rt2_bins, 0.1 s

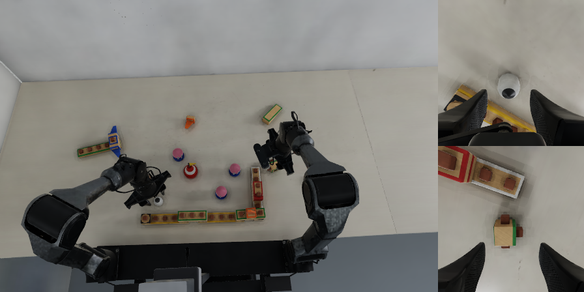R 309 -270 76, 2 0 -100, 96 29 2, 62. L 198 153 51, -12 -10 -99, 61 -79 0, 49. Camera -40 -48 1013, 40 -3 -92, -5 -100 1

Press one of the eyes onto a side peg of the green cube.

0 128 128 126 128 128 128 94 128 128 128 128 128 128 127
